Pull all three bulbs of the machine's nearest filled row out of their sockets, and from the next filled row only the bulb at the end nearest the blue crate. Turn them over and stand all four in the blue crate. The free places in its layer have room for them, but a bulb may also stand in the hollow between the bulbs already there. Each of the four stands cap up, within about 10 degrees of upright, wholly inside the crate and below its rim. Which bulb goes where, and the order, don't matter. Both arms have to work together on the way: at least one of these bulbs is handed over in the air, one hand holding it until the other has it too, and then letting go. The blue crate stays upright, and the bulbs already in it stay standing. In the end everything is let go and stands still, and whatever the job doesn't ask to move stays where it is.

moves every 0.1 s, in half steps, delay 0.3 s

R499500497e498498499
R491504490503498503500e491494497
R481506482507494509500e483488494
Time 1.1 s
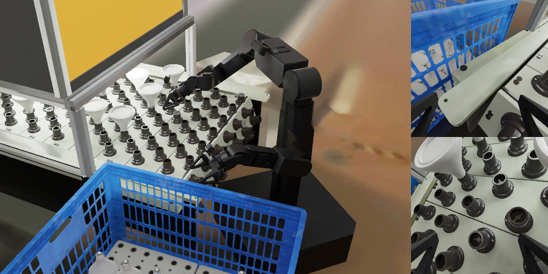C534 R452761692426562475502539592099e504750766 L490771580412535467465498594099e602785612

R471510474513492511500e474482488
R463514472516492514500e469476486
R459518468517490519500e463470484
R457520467518490521500e461464484
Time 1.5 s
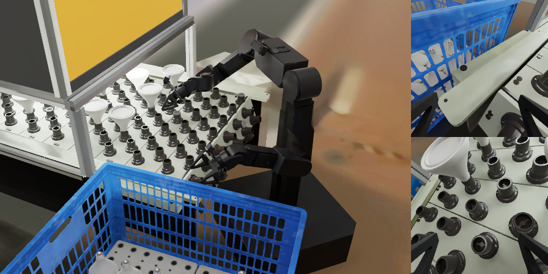C534 R450760689423558474497537593099e502749765 L490771580412535467465498594099e602785612

R451520471519490524500e459460483
R448520474518490526500e459456483
R447522481518492526500e461454484
R449522488516494527500e461452484
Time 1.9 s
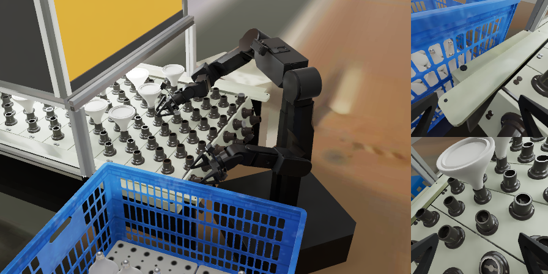C534 R443762681416548472484527595099e495744762 L490771580412535467465498594099e602785612

R449516494514494526500e465452485
R449514505514496526500e469452486
R450510514512500526500e473454488
R453508519511500523500e476458489
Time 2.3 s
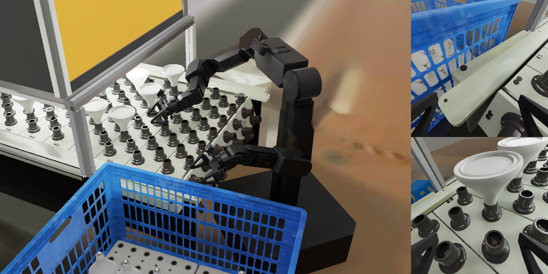C534 R435764673411532468472515595099e488736758 L490771580412535467465498594099e602785612

R458504523508500520500e481462493
R461502526506502517500e484468496
R468500524506504513500e489474496
R478500520504504506500e492484497
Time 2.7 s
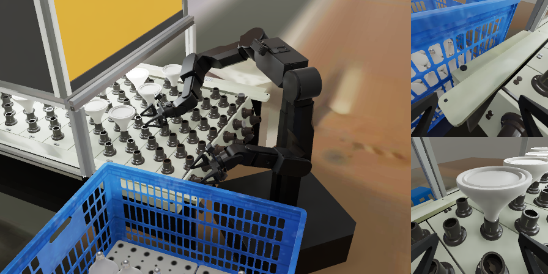C534 R428765672408516466466506594099e483729755 L490771580412535467465498594099e602785612

R486500514e497490501
R491500512
R491502514
R491500514
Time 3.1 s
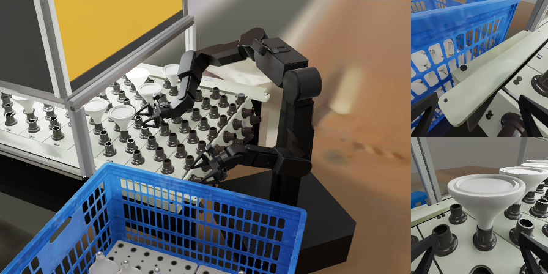C534 R424765674407510466466502594099e481725754 L490771580412535467465498594099e602785612

R491500514
R492498510
R496500505
hold
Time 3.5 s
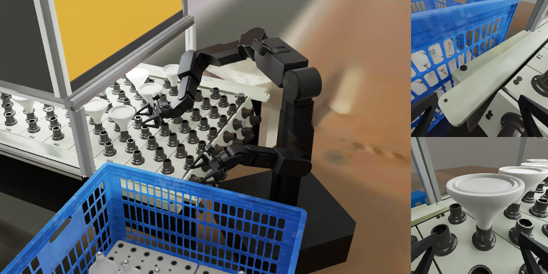C534 R424765675406510466466501594099e481725754 L490771580412535467465498594099e602785612

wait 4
R473506492500500500495
R448512485500500500495
R454508492
R461506486
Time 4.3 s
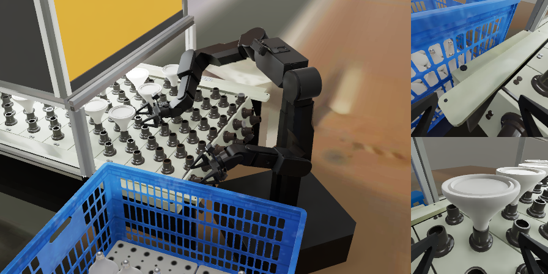C534 R423765676406510466466501594098e481724754 L490771580412535467465498594099e602785612

R465510481
R466504483
R472502483
R476504485
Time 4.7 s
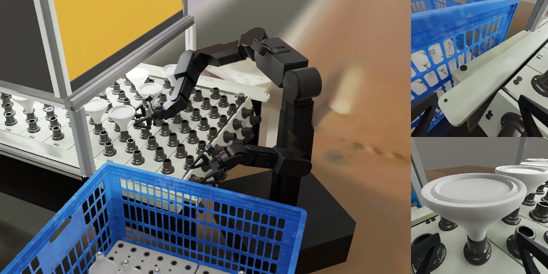C534 R414767675406510467467501594094e479724751 L490771580412535467465498594099e602785612

R477504481
R487500484
R488500485
R491500484
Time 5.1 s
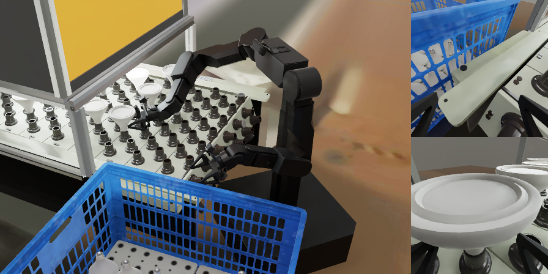C534 R408768673406510468467500595094e478724748 L490771580412535467465498594099e602785612

R488500481
R488500481
R487502483
R492500486
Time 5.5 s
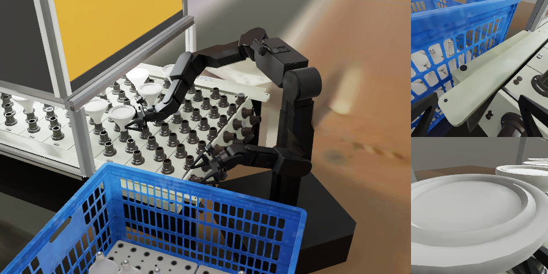C534 R405768673406510468468500595094e477724746 L490771580412535467465498594099e602785612

R498498487500500500494
R503498486500498500494
R504500484498498499488
R506500485497498501488
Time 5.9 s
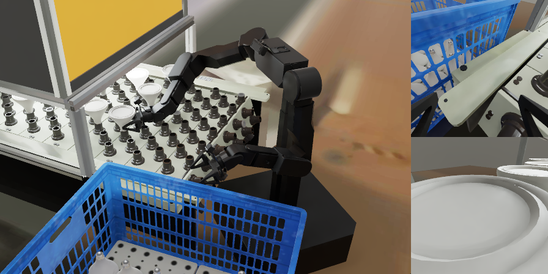C534 R403769672406510468468500595093e477723744 L490771580412535467465498594099e602785612

R505498487497498501488
R504500489500498500488
R502500494500498500488
R501500496500498500488
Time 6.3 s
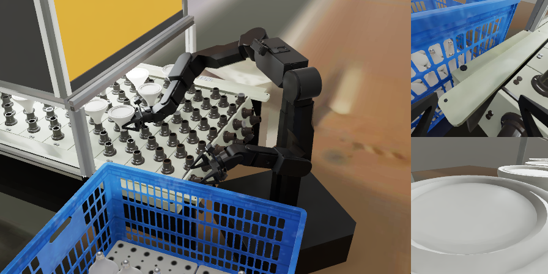C534 R403769671406510468468500595076e477723743 L490771580412535467465498594099e602785612

R501500498500500500494
R500500500500500500494
R501500498500500500494
R500500500500500500504
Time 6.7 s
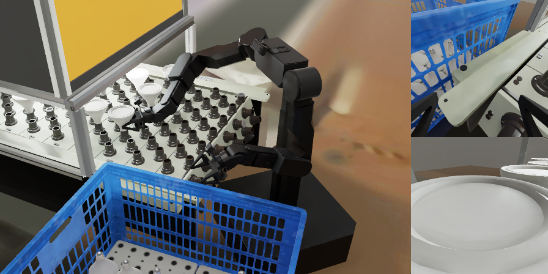C534 R403769670406510467467500594069e477724743 L490771580412535467465498594099e602785612

R501500498
hold
R501482498500500500506 L481482495484500496495
R501462498 L460464492467502492495
R504440499 L440446495462504494492
R511430500 L441450491458502491492
R532432512 L450458492461500490492
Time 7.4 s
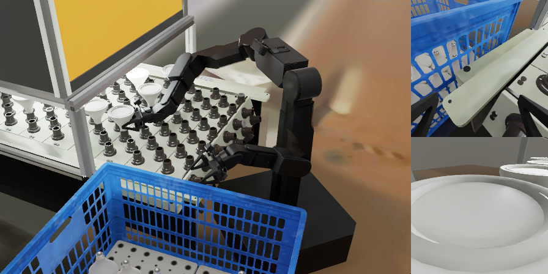C534 R403768671406512468468500595068e477723743 L489770579413535464464506593096e600785611

R554438515 L451456493460500492492
R568444517 L460456492464498493492
R572448513496494501500 L467460492470498495492
R567452510496494501500 L472468494474498497492
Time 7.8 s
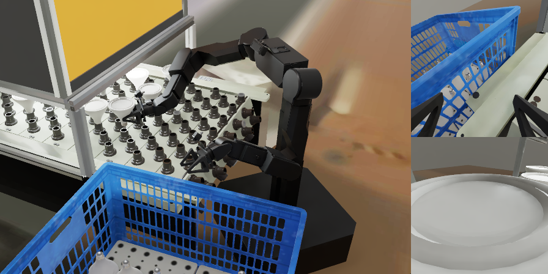C534 R406758672405511470469499595067e476718747 L479759577415527454464534587084e589783603

R573444503497492501500 L471460492467496497492
R581430500497492501500 L468448488461494496492
R575414476497486501500 L467438490460494498492
R561412454496482501500 L470436489460492498492
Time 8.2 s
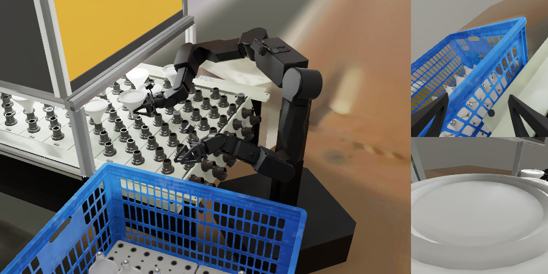C534 R418751676406511469469499595067e478714755 L473750576417518447462553576072e581780598

R533412433497480503500 L475440493462490499492
R516418416497478501500 L477438494461490501492
R503416405497478503500 L479436494461490503492
R496418413499480504500 L481436493461490503495
